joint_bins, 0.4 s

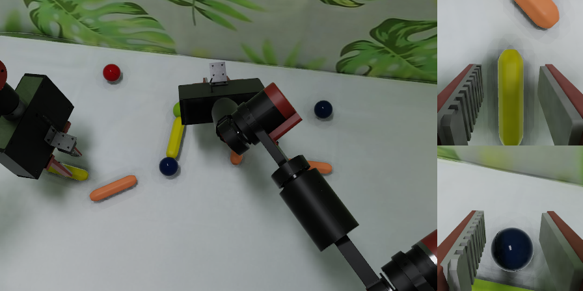R joints 149 -111 -124 -37 -5 54 34, 614 7 65, 73 13 -67, 18 -98 0, 32. L joints -120 -87 115 -91 -35 111 68, 440 251 61, -7 -30 -95, -97 24 0, 31. Camera 55 -34 932, 44 3 -90, 6 -100 0

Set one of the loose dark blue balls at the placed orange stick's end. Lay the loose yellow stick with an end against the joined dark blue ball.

127 128 127 133 127 123 130 191 130 128 129 130 129 124 130 144
